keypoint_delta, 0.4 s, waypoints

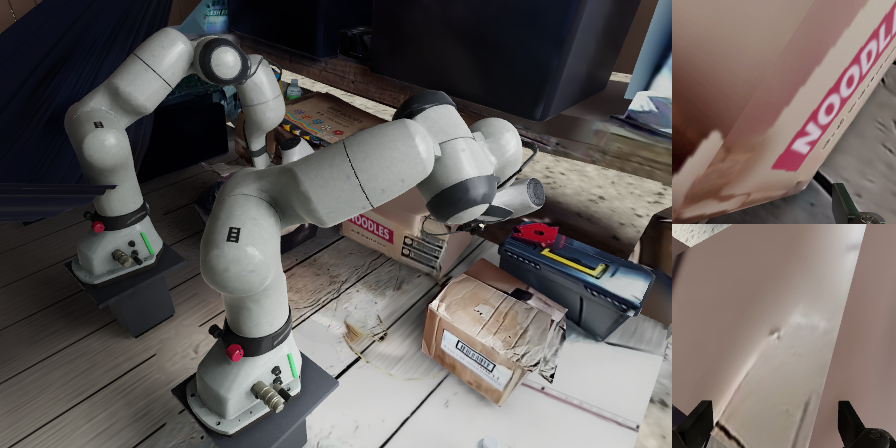R 344 705 1078, -33 66 67, 73 63 -26, 88. L 15 784 1272, 43 85 31, -1 35 -94, 88. Camera 921, 0 56 83, 100 0 0

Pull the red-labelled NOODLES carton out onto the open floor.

R466499498487495490485500496 L504486457499497494510504487
